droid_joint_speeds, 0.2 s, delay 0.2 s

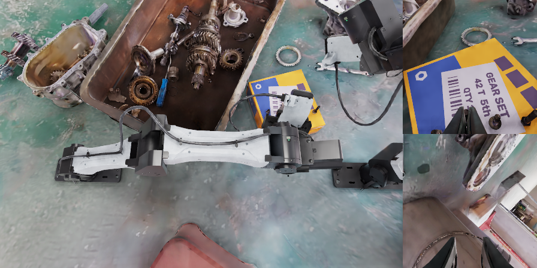R joints 37 68 59 -53 50 -69, 284 -348 218, 70 -44 -57, 70 24 67, 22. L joints -89 153 146 -65 -61 -67, 153 -153 117, 88 -14 -46, -18 -98 -4, 5. Camera -114 6 705, 31 8 -95, 3 -100 -8

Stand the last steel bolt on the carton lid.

[0.00, 0.00, 0.00, 0.00, 0.00, 0.00, 0.78, -0.01, 0.00, -0.02, -0.02, -0.01, -0.01, 1.00]
